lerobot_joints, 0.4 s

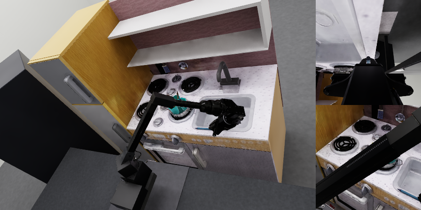R joints -49 53 -7 33 87 27, 264 -185 34, 2 76 -65, -100 3 0, 7. Camera -199 -510 749, 52 57 -64, 36 -82 -44
{"j1.pos": -49.5, "j2.pos": 52.9, "j3.pos": -6.9, "j4.pos": 32.7, "j5.pos": 87.1, "j6.pos": 26.8, "grip.pos": 12}

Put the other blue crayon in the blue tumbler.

{"j1.pos": -35.2, "j2.pos": 31.5, "j3.pos": -2.4, "j4.pos": 22.8, "j5.pos": 72.6, "j6.pos": 39.0, "grip.pos": 0}
